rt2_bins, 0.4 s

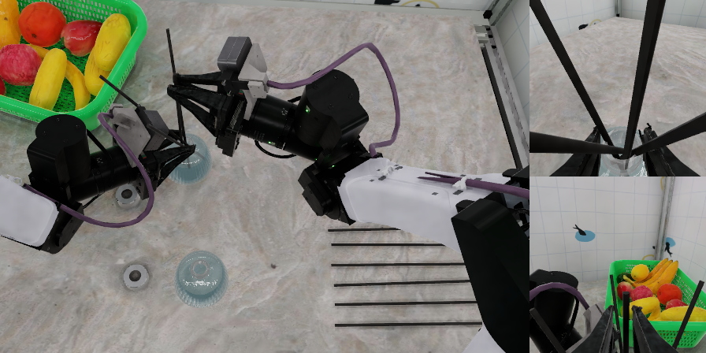R 361 44 236, 34 94 7, 94 -34 3, 13. L 378 54 75, 51 -84 -21, -85 -52 1, 29. Camera 4 -5 708, 45 -9 -89, -3 -100 9

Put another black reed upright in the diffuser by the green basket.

0 112 85 150 110 134 120 220 128 128 128 128 128 128 204
